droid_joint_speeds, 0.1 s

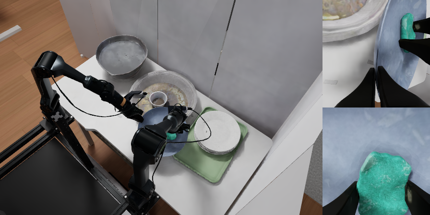R joints 10 94 -53 16 44 -44, 294 -201 111, 8 24 -97, 70 -71 -12, 56. L joints -56 101 -59 -15 14 -55, 231 -73 155, 28 -56 -78, 10 -79 61, 4. Camera -173 -561 1198, 42 37 -83, 66 -75 0

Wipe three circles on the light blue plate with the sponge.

[0.00, 0.03, -0.01, 0.00, -0.01, -0.01, 0.59, -0.01, 0.01, -0.03, 0.04, 0.01, -0.04, 1.00]
